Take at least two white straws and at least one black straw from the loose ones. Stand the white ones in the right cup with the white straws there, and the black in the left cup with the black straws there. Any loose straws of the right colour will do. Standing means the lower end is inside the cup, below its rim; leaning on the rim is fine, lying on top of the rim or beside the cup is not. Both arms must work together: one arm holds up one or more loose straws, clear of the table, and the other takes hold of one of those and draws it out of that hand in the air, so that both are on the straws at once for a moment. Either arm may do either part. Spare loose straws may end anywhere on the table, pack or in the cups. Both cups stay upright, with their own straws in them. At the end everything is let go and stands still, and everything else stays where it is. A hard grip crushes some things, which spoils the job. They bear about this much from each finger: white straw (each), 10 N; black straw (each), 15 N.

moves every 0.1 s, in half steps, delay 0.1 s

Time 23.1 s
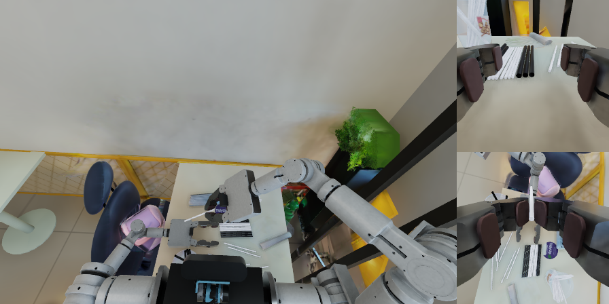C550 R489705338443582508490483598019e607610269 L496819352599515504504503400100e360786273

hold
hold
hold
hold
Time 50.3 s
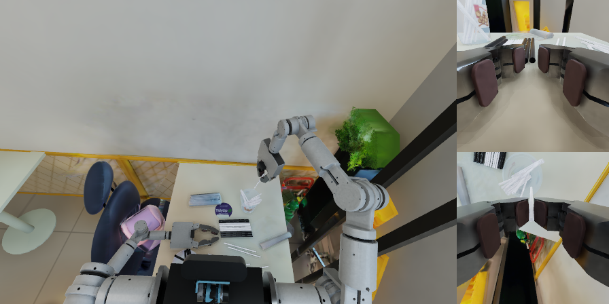C550 R559744408498599514465486593019e599632320 L497828352599512505504504400028e364788275

L500500500500500500506
hold
hold
L500500500500500500505
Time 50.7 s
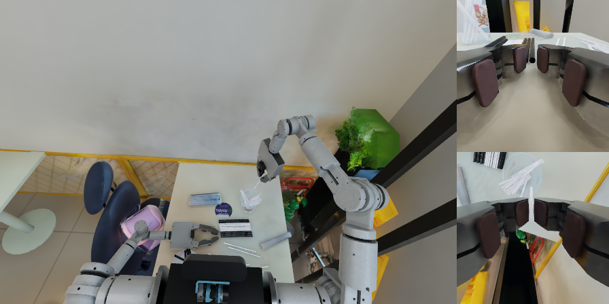C550 R559744408498599514465486593019e599632320 L497828352599512505504504400029e364788275

hold
hold
hold
hold
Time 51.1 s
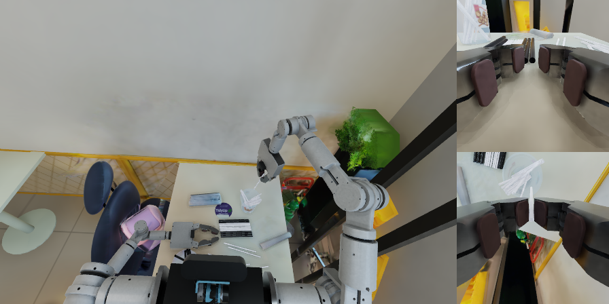C550 R559744408498599514465486593019e599632320 L497828352599512505504504400028e364788275

hold
hold
hold
hold
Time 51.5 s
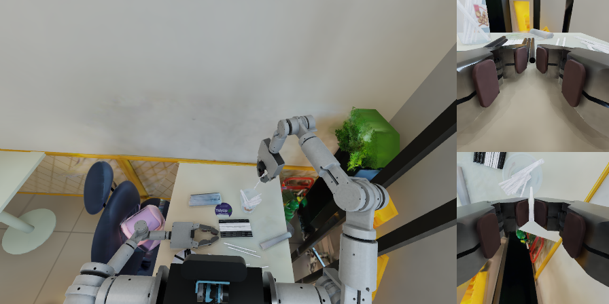C550 R559744408498599514465486593019e599632320 L497828352599512505504504400028e364788275

hold
hold
L500500500500500500505
hold
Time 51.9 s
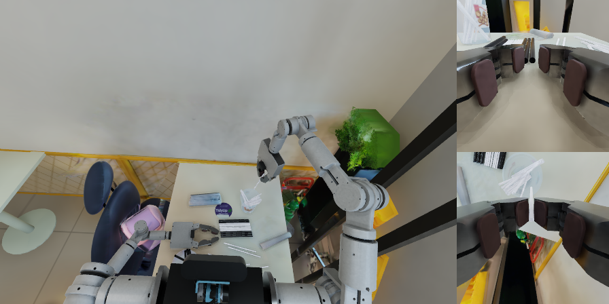C550 R559744408498599514465486593019e599632320 L497828352599512505504504400031e364788275

hold
L500500500500500500506
hold
hold
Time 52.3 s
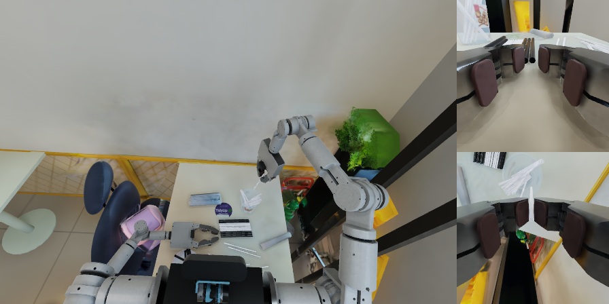C550 R559744408498599514465486593019e599632320 L497828352599512505504504400028e364788275

L500500500500500500506
hold
hold
L500500500500500500506
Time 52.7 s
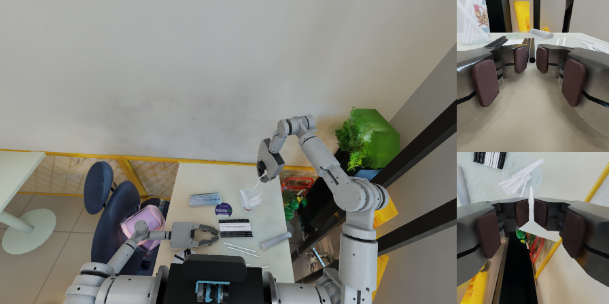C550 R559744408498599514465486593019e599632320 L497828352599512505504504400028e364788275

hold
hold
L500500500500500500505
hold
